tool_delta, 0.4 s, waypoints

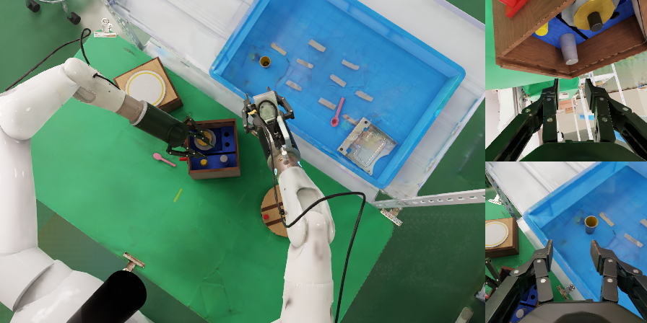R 39 1124 350, -20 58 79, 95 -6 29, 49. L -104 1353 255, 71 64 -30, 52 -19 83, 33. Camera 1539, 0 99 16, 100 0 0

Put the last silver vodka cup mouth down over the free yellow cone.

R510517541494509497501 L496496477493490485506
